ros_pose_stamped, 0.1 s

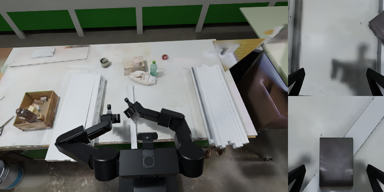R 483 115 83, 35 29 -89, 66 -76 1, 97. L 390 264 122, 38 2 -92, 5 -100 0, 97. Camera -156 16 1273, 55 -1 -84, -4 -100 -2
right_pose: {position: {x: 0.4833, y: 0.1151, z: 0.0827}, orientation: {x: -0.911, y: -0.341, z: -0.218, w: 0.077}}
right_gripper: {position: 0.0970}
left_pose: {position: {x: 0.3902, y: 0.2635, z: 0.1221}, orientation: {x: -0.981, y: -0.025, z: -0.194, w: 0.005}}
left_gripper: {position: 0.0971}

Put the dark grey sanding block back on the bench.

right_pose: {position: {x: 0.4848, y: 0.1133, z: 0.0428}, orientation: {x: -0.915, y: -0.338, z: -0.207, w: 0.074}}
right_gripper: {position: 0.0894}
left_pose: {position: {x: 0.3903, y: 0.2634, z: 0.1220}, orientation: {x: -0.981, y: -0.025, z: -0.194, w: 0.005}}
left_gripper: {position: 0.0974}
